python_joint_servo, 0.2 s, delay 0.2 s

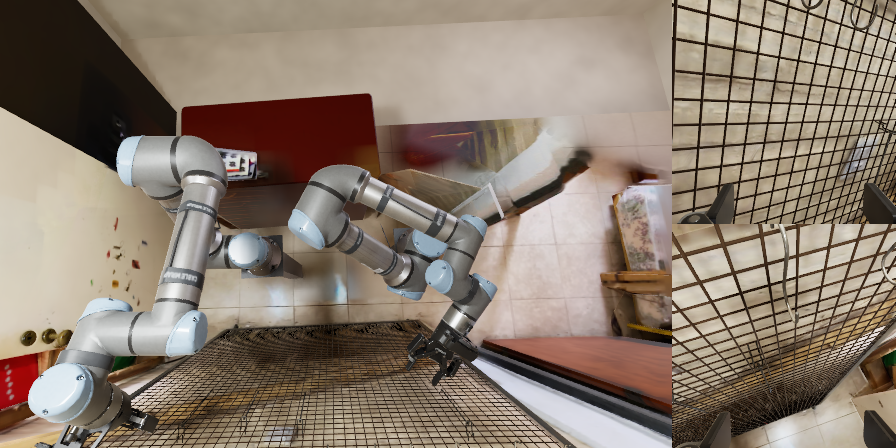R joints -93 -67 -95 -82 82 15, 401 -494 1582, 42 -16 -89, -34 -94 1, 88. L joints -30 -36 -144 -114 16 100, 394 198 1409, 78 -58 -25, -53 -81 25, 88. Camera 151 -21 2401, -20 1 -98, 6 100 0
right.servo_j([-1.627, -1.162, -1.665, -1.438, 1.428, 0.253])
right.gripper.move(0.088)
left.servo_j([-0.522, -0.633, -2.517, -1.988, 0.278, 1.743])
left.gripper.move(0.088)

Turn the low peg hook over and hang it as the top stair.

right.servo_j([-1.649, -1.180, -1.641, -1.444, 1.427, 0.254])
left.servo_j([-0.607, -0.680, -2.623, -2.042, 0.116, 1.959])
